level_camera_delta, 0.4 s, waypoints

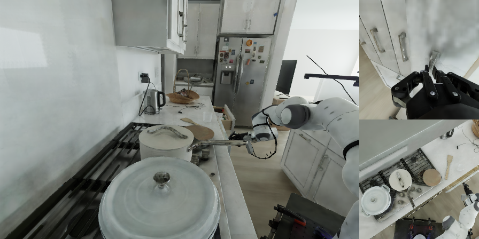R 396 584 1115, -79 43 43, -46 -89 5, 12. Camera 426, 1 35 94, 100 -3 0

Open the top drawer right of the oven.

R582501493502503494489
